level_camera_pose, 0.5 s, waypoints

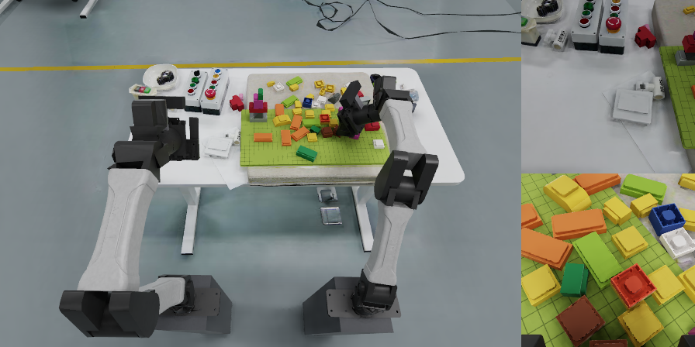R 282 731 620, -60 70 39, 51 -4 86, 28. L -207 580 425, 2 65 76, 100 1 -3, 74. Camera 802, 0 85 52, 100 0 0
R570683405440570539551496586028 L448645356502565576600501497074

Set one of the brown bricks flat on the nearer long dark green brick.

R569683404441571538552498585000
